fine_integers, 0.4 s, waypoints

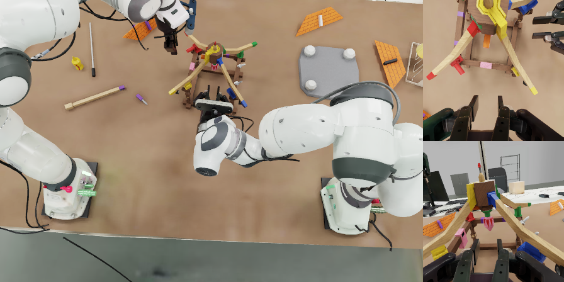R 321 3 191, 97 -1 -24, -4 -100 -9, 32. L 433 149 279, -3 -8 -100, -100 -2 3, 34. Camera -262 -6 1205, 35 0 -94, 5 -100 2
32135,266,19078,-24379,1292,-19026,3181,43258,14921,27905,21830,-21445,542,3391

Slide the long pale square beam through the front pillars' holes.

32603,4418,28152,-25706,588,-12882,3241,42016,24847,22966,24065,-20154,-988,3440
